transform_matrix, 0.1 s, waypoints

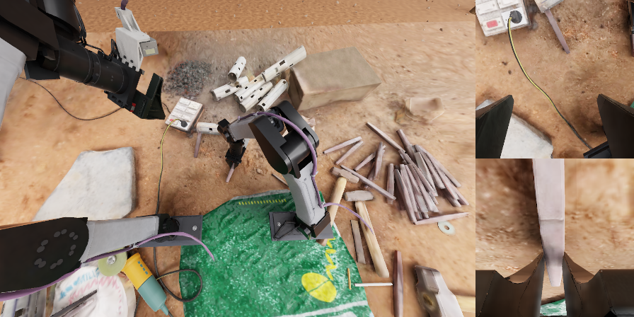R 265 10 20, -14 1 -99, -42 -91 5, 18. L 336 234 371, 44 -28 -85, -59 -80 -4, 87. Camera 57 3 671, 36 -3 -93, -4 -100 1
right matrix: 0.899 -0.416 -0.137 0.265 -0.418 -0.908 0.013 0.010 -0.130 0.045 -0.990 0.020; gripper: 0.018
left matrix: 0.671 -0.593 0.445 0.336 -0.524 -0.804 -0.281 0.234 0.525 -0.044 -0.850 0.371; gripper: 0.087

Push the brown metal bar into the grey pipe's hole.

right matrix: 0.989 -0.076 -0.126 0.253 -0.077 -0.997 0.001 0.008 -0.126 0.009 -0.992 0.021; gripper: 0.000
left matrix: 0.324 -0.894 0.310 0.375 -0.763 -0.441 -0.473 0.189 0.560 -0.083 -0.825 0.337
